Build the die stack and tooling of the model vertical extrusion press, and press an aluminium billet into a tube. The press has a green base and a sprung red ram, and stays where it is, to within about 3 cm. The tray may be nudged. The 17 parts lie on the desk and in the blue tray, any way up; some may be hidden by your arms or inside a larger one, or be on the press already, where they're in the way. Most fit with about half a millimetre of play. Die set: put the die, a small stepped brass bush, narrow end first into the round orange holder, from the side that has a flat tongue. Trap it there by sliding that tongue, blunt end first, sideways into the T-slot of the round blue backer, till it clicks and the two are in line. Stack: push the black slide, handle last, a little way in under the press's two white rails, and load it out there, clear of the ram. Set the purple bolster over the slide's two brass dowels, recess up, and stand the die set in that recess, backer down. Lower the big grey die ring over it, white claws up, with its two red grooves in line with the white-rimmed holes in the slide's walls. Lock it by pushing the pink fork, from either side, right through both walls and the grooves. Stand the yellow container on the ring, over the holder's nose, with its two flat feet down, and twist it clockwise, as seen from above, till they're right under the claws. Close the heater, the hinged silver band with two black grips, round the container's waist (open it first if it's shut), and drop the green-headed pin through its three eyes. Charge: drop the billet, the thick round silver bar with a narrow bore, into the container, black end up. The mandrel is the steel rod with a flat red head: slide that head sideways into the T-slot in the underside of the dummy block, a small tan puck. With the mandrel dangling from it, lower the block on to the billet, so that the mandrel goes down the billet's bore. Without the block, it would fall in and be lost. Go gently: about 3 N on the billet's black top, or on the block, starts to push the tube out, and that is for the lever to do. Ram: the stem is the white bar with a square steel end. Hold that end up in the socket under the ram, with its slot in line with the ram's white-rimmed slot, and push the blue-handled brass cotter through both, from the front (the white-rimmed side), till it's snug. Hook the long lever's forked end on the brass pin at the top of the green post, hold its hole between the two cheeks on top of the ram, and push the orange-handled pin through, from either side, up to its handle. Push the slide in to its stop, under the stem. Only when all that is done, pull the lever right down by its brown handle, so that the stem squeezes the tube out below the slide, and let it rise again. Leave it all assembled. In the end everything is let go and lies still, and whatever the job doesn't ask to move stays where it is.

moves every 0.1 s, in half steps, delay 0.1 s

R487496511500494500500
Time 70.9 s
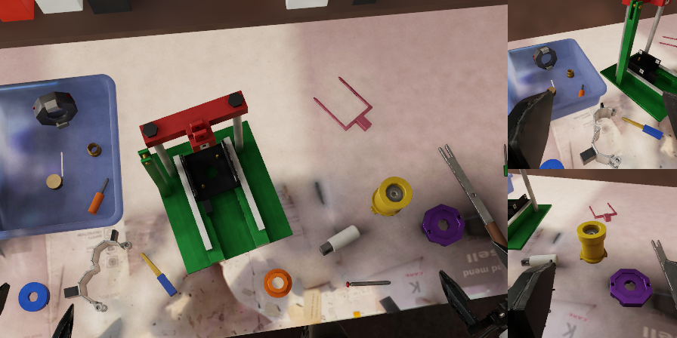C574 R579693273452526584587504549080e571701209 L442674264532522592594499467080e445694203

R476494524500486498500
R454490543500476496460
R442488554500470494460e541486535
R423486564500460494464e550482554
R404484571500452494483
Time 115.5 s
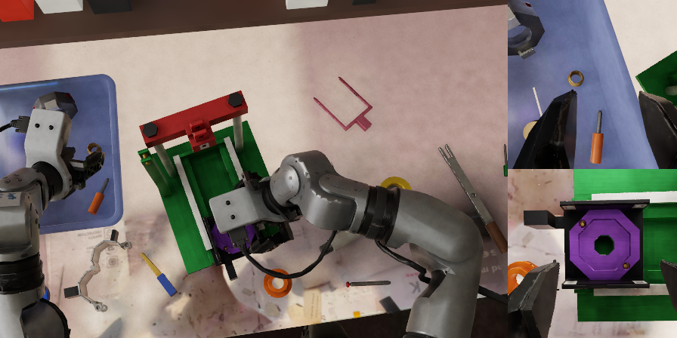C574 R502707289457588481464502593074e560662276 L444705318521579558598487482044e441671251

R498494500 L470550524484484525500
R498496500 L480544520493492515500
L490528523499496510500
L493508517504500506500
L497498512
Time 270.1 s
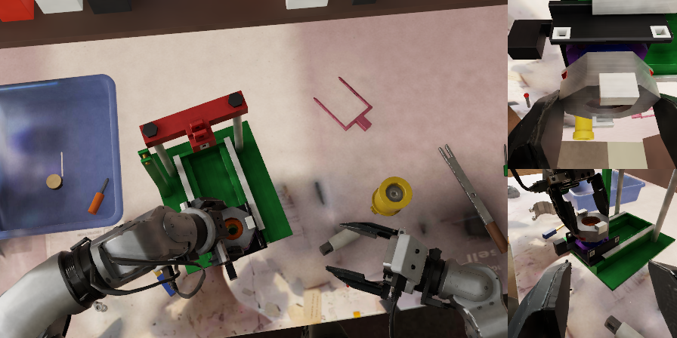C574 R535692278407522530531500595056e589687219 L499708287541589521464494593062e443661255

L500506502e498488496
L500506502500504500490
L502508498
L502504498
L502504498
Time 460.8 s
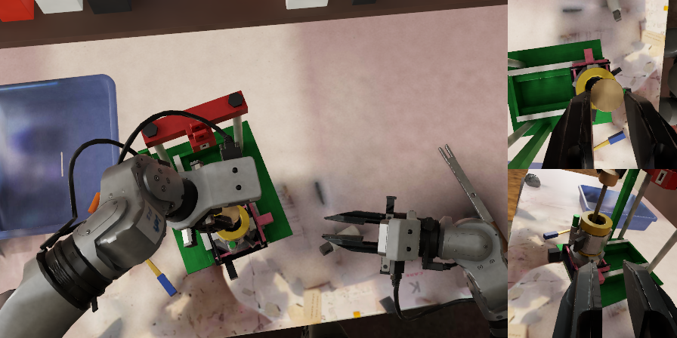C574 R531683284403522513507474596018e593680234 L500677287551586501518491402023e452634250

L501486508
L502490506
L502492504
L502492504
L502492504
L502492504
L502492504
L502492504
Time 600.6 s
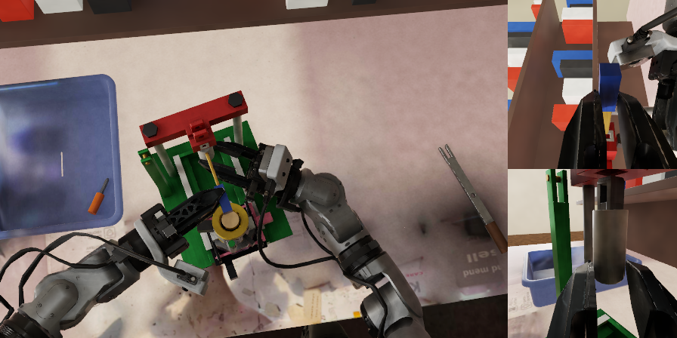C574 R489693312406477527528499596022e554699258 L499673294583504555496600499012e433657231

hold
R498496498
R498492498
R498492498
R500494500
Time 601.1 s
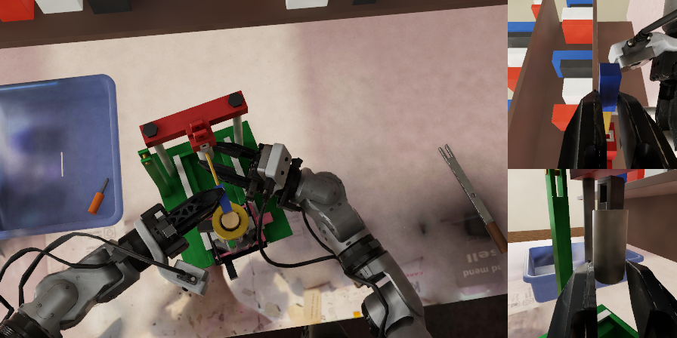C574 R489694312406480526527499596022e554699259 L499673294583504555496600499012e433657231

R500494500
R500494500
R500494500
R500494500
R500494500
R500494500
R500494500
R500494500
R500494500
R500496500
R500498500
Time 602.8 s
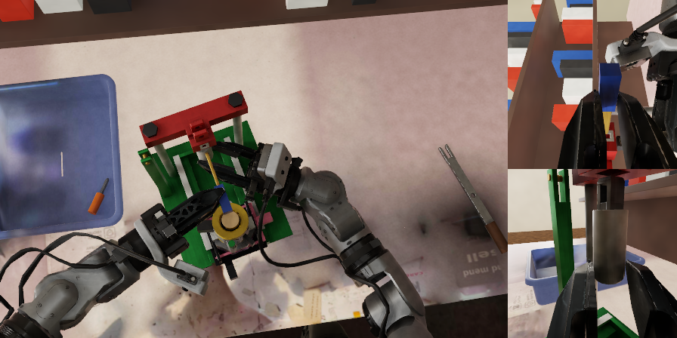C574 R489692311406479525526499597022e555699259 L499673294583504555496600499012e433657231

hold
R500498500
R502496500
R502496500
R500496500502502502490
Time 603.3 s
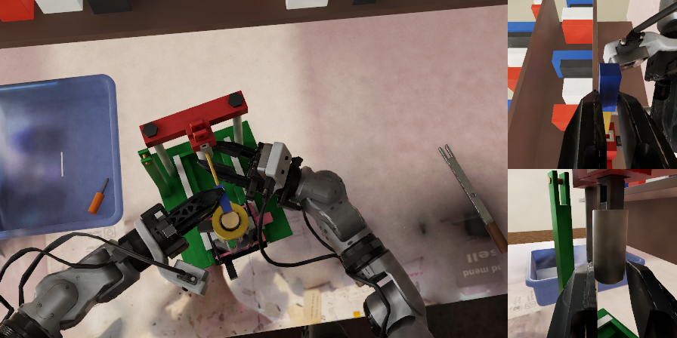C574 R489692311406479525526499596022e555699259 L499673294583504555496600499012e433657231

R500496500
R500494498
R498496498
R498496500
R498496498502496500490
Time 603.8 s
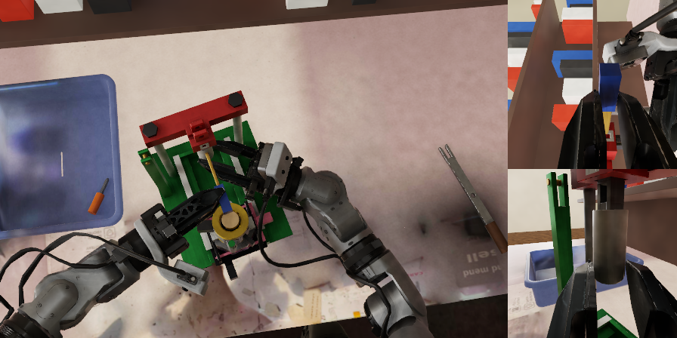C574 R489691311406479526527499596022e555699259 L499673294583504555496600499012e433657231

R498494496502494500490
R498494498
R500492496500496502490
R500492498
R502492498502502502490
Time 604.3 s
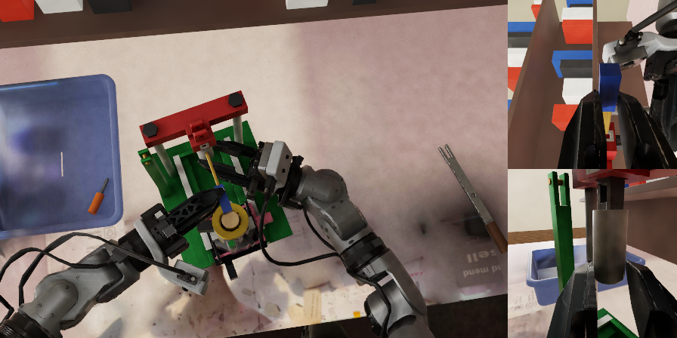C574 R489692311405480525525500597022e555698259 L499673294583504555496600499012e433657231

R502490500502506502490
R502490502502508502490
R500494502502508500490
R500500502500508498490
hold
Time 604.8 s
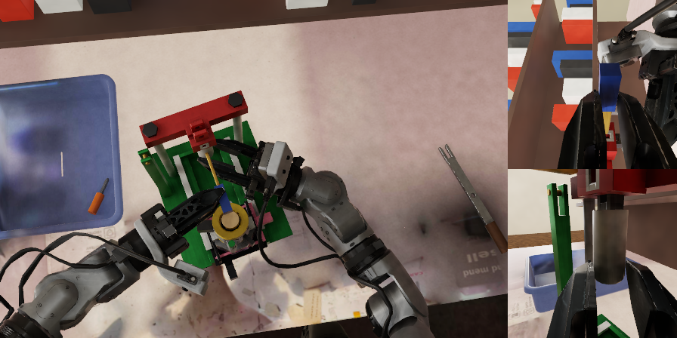C574 R489689311407478528529499596022e556699259 L499673294583504555496600499012e433657231

R498504500500502498490
R498502500500496498490
R496502500500494500490
R498502500
hold
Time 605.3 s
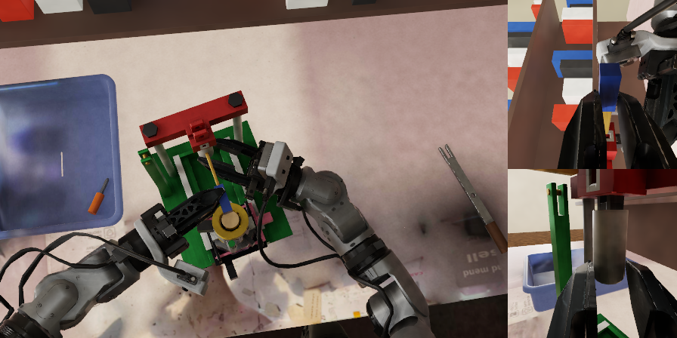C574 R489689312406478527528498596022e556699259 L499673294583504555496600499012e433657231

R500498500
R500496500
R498492500
R498490498
R498488498
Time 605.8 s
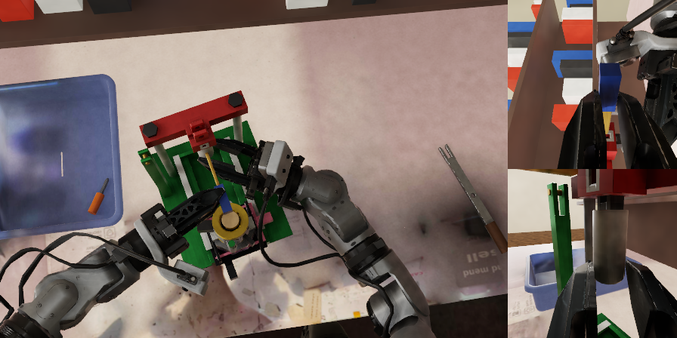C574 R489689311406479527528499596022e556698259 L499673294583504555496600499012e433657231

R498486498
R498490500502498502490
R498488500
R498488500
R498486500
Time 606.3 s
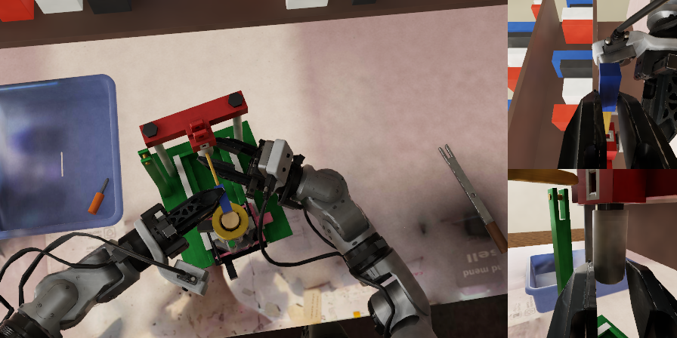C574 R489688311406479527527499596022e556698259 L499673294583504555496600499012e433657231

R498488500
R498492500
R498494500
R498492500
R498494500
R500494500
R500494500
R498494500
R498494500
R498494500
R500494500
R498494500
R498494500
R498494500
R498494500
R498494498
R500494500
R500494500
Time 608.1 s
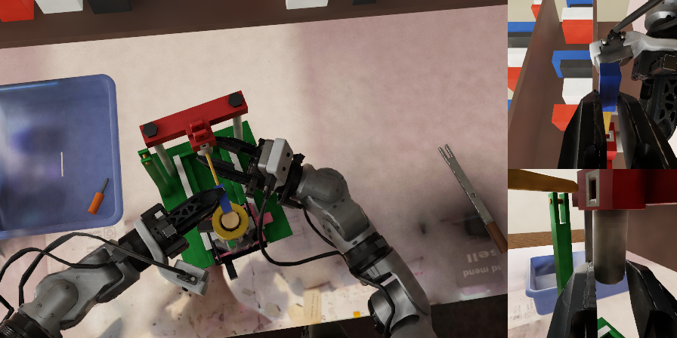C574 R489687311406478527527499596022e556698259 L499673294583504555496600499012e433657231

R500498498
R500502500500500500490
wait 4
L498502504
L497502508500498500490
L497502508
L497502508
L497502508
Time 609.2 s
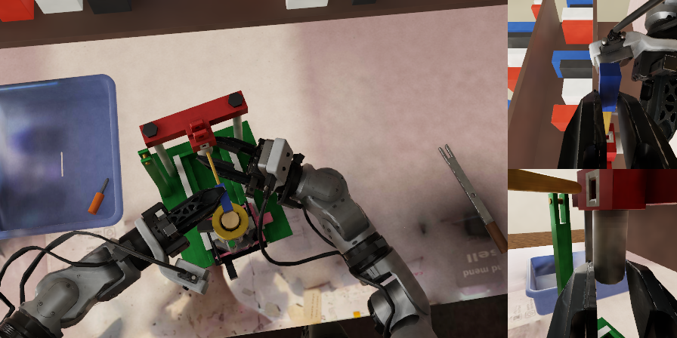C574 R489687311406478526527499596022e556698259 L499673294583504555496600499012e433658232

L497502508500498500490
L498502506
L498500504
hold
hold
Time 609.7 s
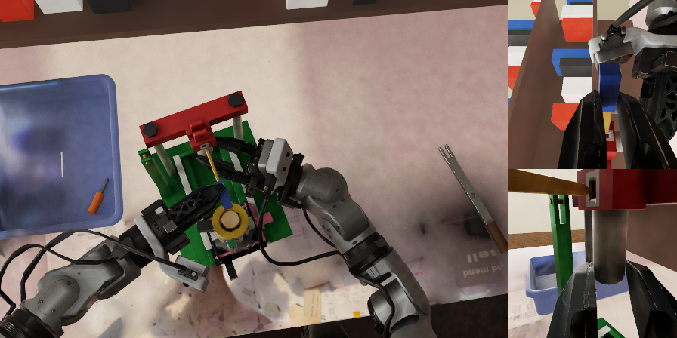C574 R489687311406478526527499596022e556698259 L499673295583504555496600499012e433658232

hold
L498500502
L496500504
L496500502
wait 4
L500500500
L502500500498502498490
hold
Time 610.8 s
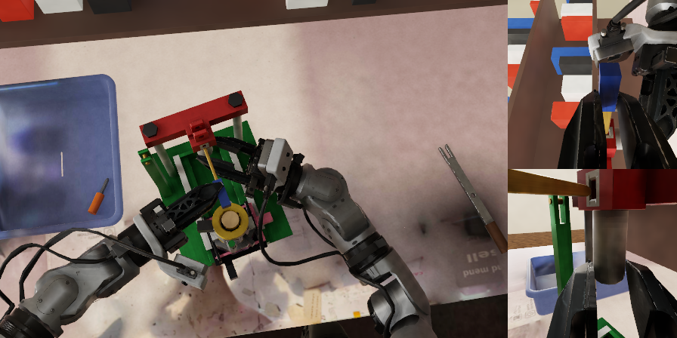C574 R489687311406478526527499596022e556698259 L498673296583504556496600499012e433658232

hold
hold
hold
hold
hold
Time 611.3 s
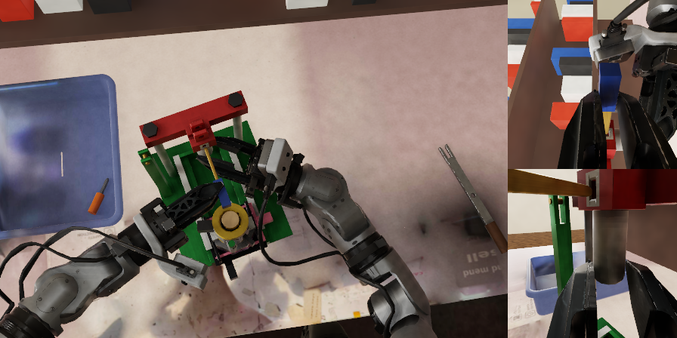C574 R489687311406478526527499596022e556698259 L499673296583503555497600498012e433658233

L500500500
L498500502
L498500504
L498500504
L500500504
hold
L500502504502500502490
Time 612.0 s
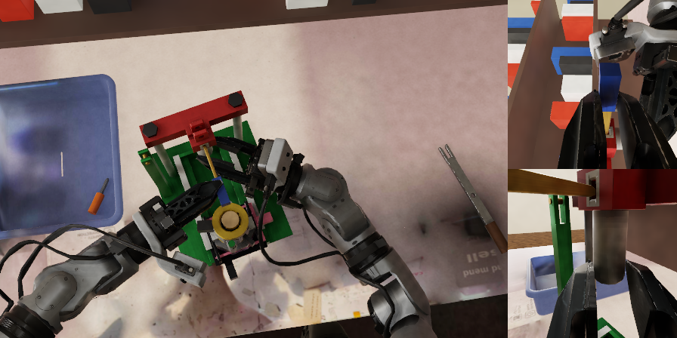C574 R489687311406478526527499596022e556698259 L498673296583503555497600498012e433658233

L498502504
L498502504
L500502504
L500502504
L500502504
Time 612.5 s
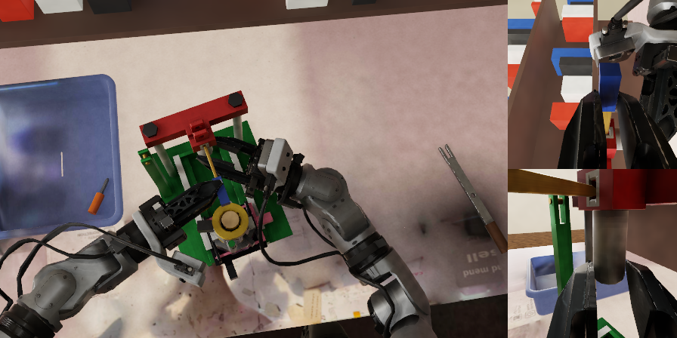C574 R489687311406478526527499596022e556698259 L498673296584503554497600498012e433658233

L500502504
L500502504
L500502504
L500502504
L500502504
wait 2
L500502504
L500502504
L500502504
hold
L500502500
L502502498
L502502494
L502502494
L502502494
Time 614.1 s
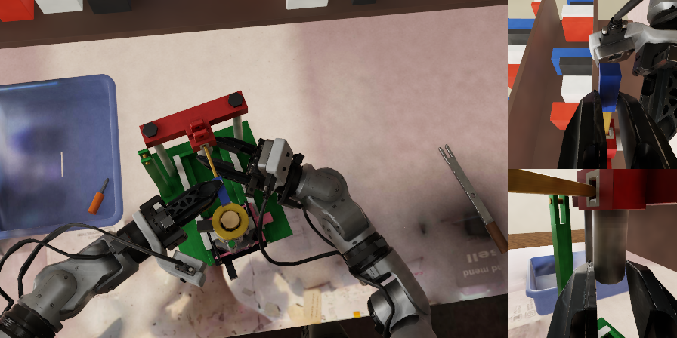C574 R489687311406478526527499596022e556698259 L498673296583503555497600499012e433658233

L500502496
hold
hold
hold
hold
hold
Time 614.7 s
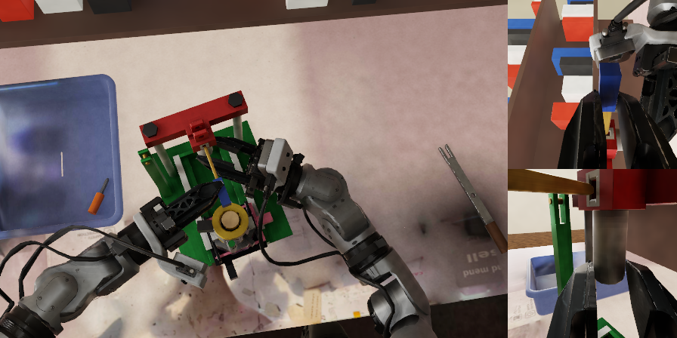C574 R489687311406478526527499596022e556698259 L498673296583503555497600499012e433658233

hold
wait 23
L500500498498502500490
hold
hold
hold
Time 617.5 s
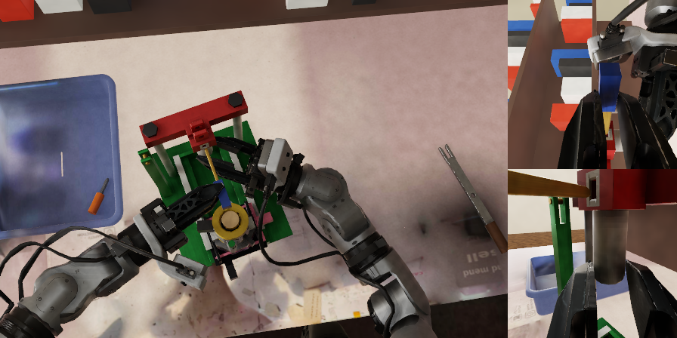C574 R489687311406478526527499596022e556698259 L499673295584504554496600498012e433658233

hold
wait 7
L502498500
L502498500502500498490
hold
hold
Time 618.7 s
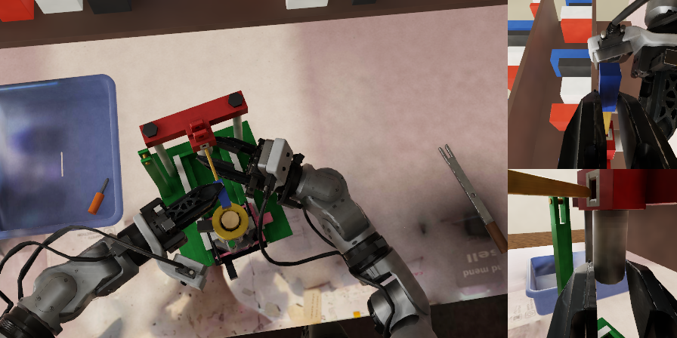C574 R489687311406478526527499596022e556698259 L499673296584503555497600498012e433658233

hold
hold
hold
hold
hold
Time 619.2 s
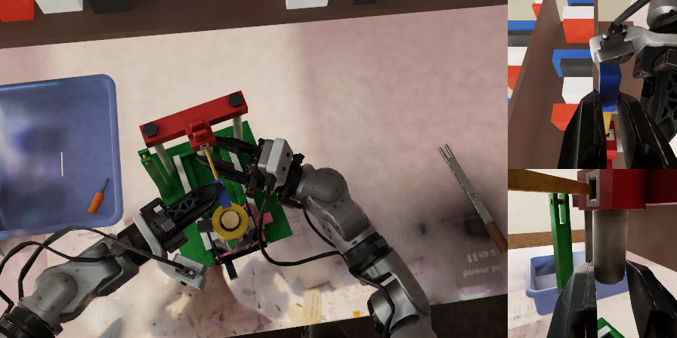C574 R489687311406478526527499596022e556698259 L499673296584503554497600499012e433658233

hold
L500500502
L500500504
L498500504
L498500504
L498500504
L498500504
hold
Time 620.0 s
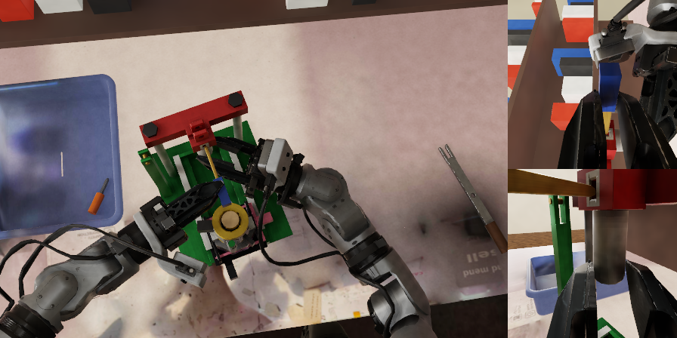C574 R489687311406478526527499596022e556698259 L498673296584503555497600499012e433658233

hold
hold
hold
hold
L502500502
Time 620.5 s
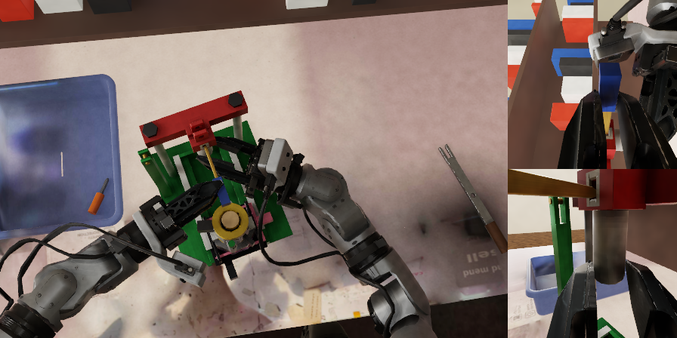C574 R489687311406478526527499596022e556698259 L498673296584503554497600499012e433658233

L502500500
L502500500
hold
L500500500
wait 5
L500498500
L500500500
hold
hold
hold
L500500502
L500500504
hold
hold
hold
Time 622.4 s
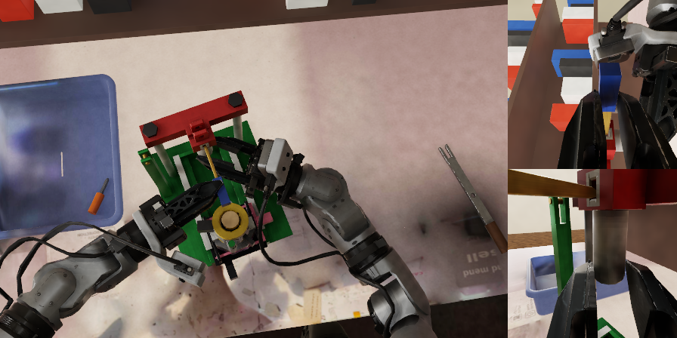C574 R489687311406478526527499596022e556698259 L498673296584503554497600499012e433658234

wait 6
L500500500
L502500496
L502500494500500502490
L503500492
L501500492
L500500494
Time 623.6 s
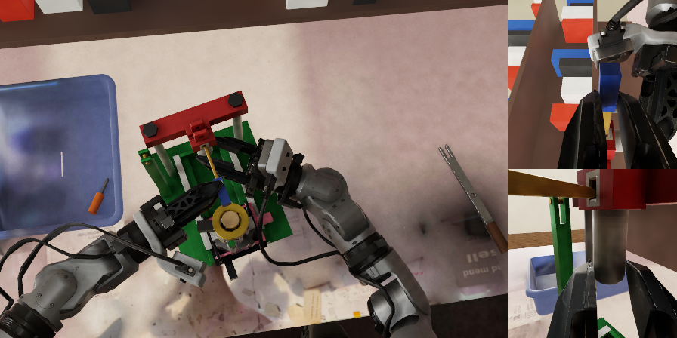C574 R489687311406478526527499596022e556698259 L499673296584503554497600499012e433658233

hold
hold
hold
hold
hold
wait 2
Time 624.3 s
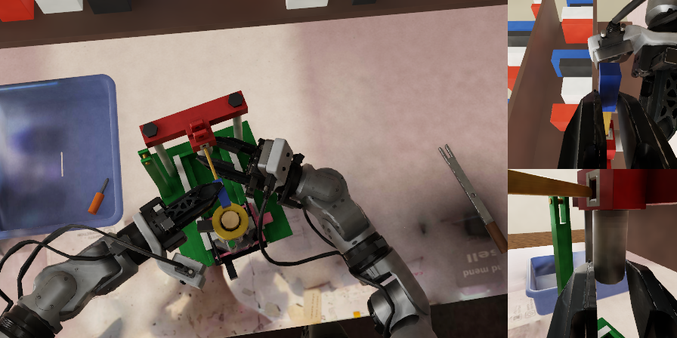C574 R489687311406478526527499596022e556698259 L499673296584503554497600499012e433658233

hold
hold
L500500500
L502500498
hold
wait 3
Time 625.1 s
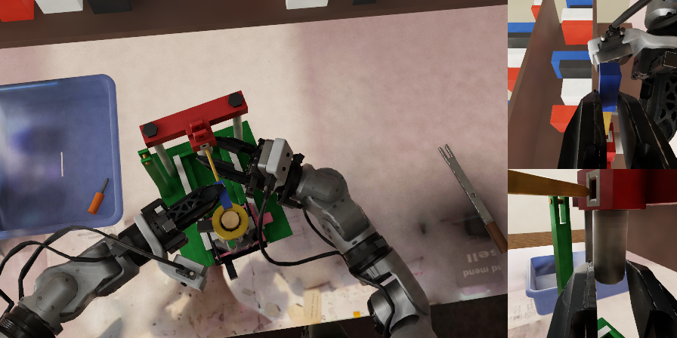C574 R489687311406478526527499596022e556698259 L499673295584504554496600499012e433658233

L498500502
L498500504
L498498504
L498498506
L498498506
L498498506
L500498504
L500496504
L500496504
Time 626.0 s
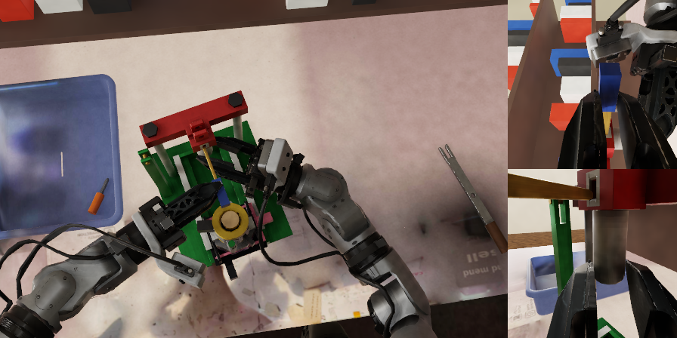C574 R489687311406478526527499596022e556698259 L498674296584504554496600498012e433658233

L500494504
L502494504
L502494504
L502496504
L504496502
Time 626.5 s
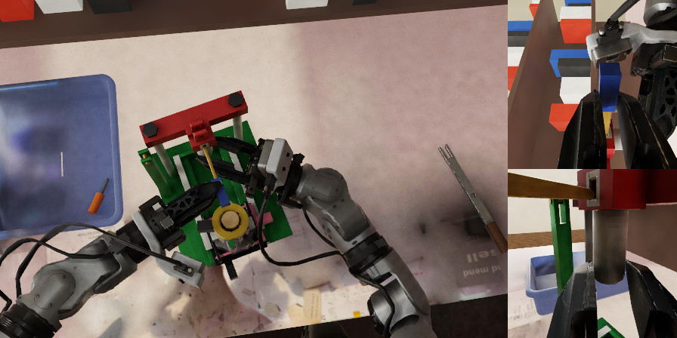C574 R489687311406478526527499596022e556698259 L498674296584504554496600498012e433658233

L502498502
hold
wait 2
L500498500
hold
L498498500
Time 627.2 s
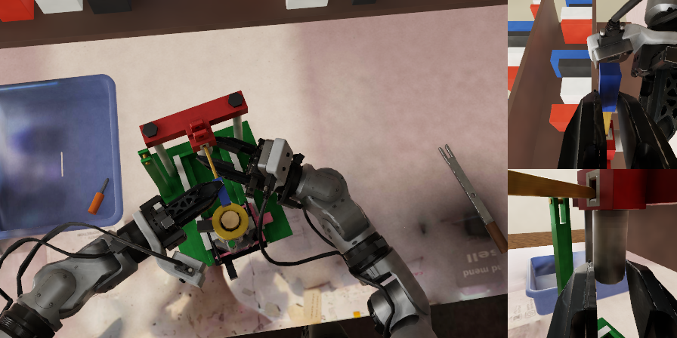C574 R489687311406478526527499596022e556698259 L498673296584504554496600499012e433658233

L496498502
hold
L498498502
hold
L500498502
L500498504
L498498504
L498500504
L498498506
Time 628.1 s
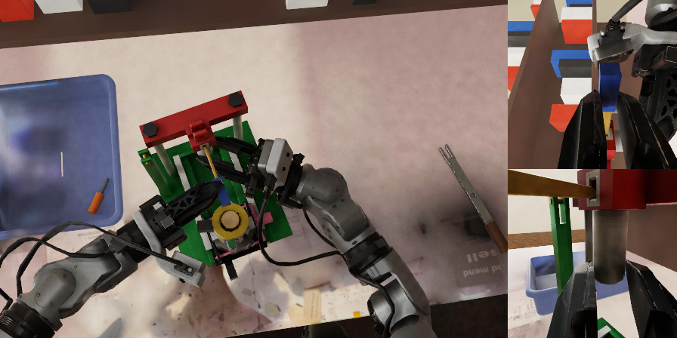C574 R489687311406478526527499596022e556698259 L498673297584504554496600499012e433658233

L500498504
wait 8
L498498502
L496498504
L496500506
L496500506
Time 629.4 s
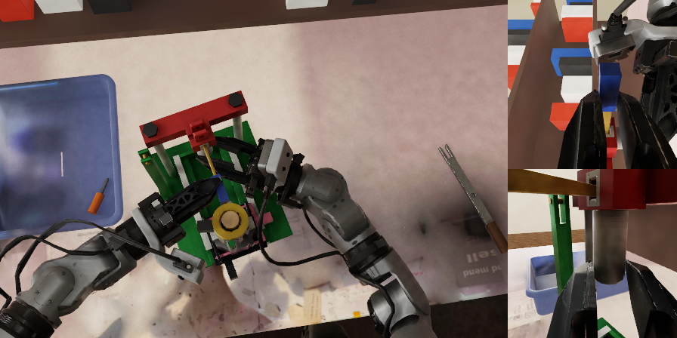C574 R489687311406478526527499596022e556698259 L498673297584504554496600499012e433658234

L495500508
L495500508
L495500508
L495500508
L495500508
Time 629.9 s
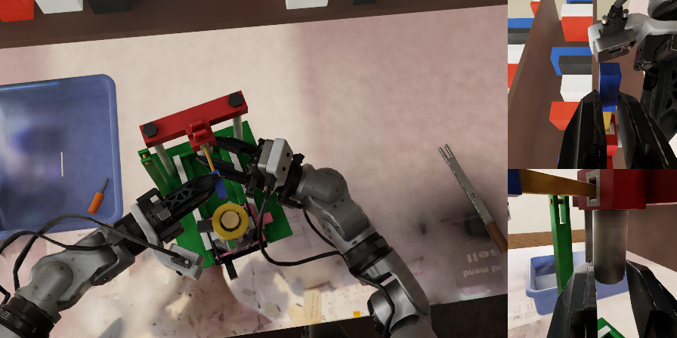C574 R489687311406478526527499596022e556698259 L497673299584504554497600499012e434659235

L495500508
L495500508
L495500508
L496500506
hold
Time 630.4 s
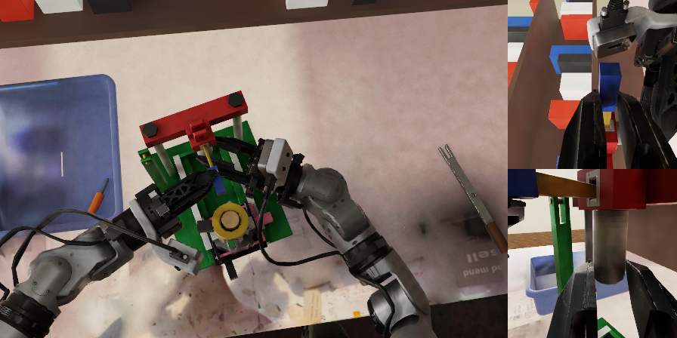C574 R489687311406478526527499596022e556698259 L497673300584504554497600499012e434659236

hold
hold
hold
L498500504
L498500506
L498498506
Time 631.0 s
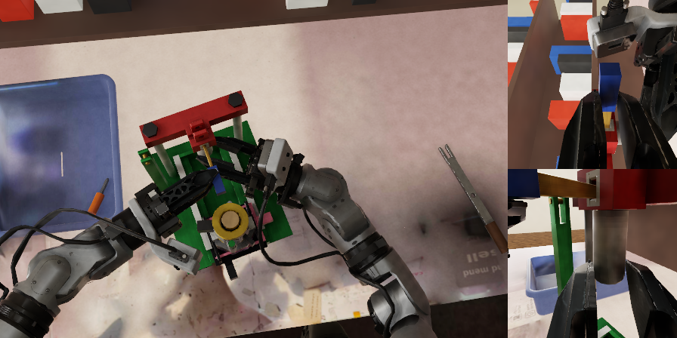C574 R489687311406478526527499596022e556698259 L497673300584504554497600498012e434659236

L498500506
L498500504
L498498506
L498498506
L497498508
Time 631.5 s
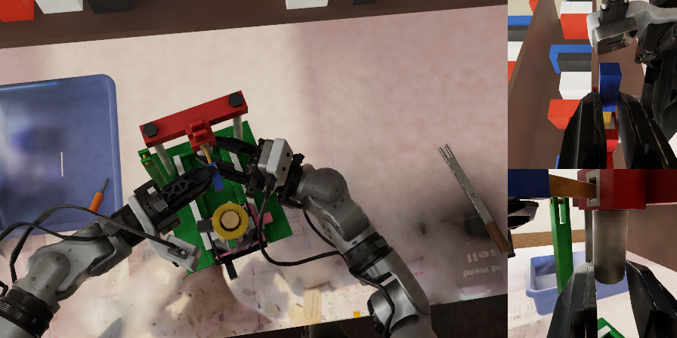C574 R489687311406478526527499596022e556698259 L496673301584504554496600498012e434659237

L497500508
L498500506
L498500506
L498500506
L497500508
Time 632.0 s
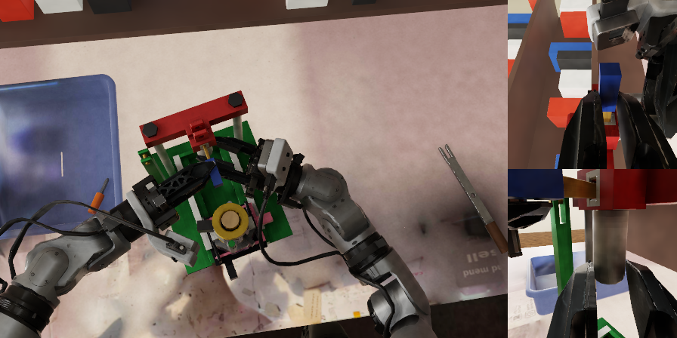C574 R489687311406478526527499596022e556698259 L496673303584504554497600498012e434660238

L497500508
L495500508
L498500504
hold
hold
